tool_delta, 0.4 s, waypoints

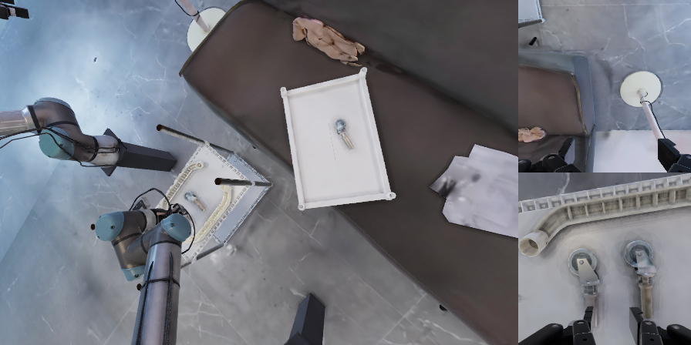R -572 768 -110, 1 100 -3, 76 1 65, 41. L -790 352 490, 31 88 36, -77 1 64, 88. Camera 875, -31 95 7, 95 31 0

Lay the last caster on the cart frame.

R538629407512489525499 L500500500500500500501
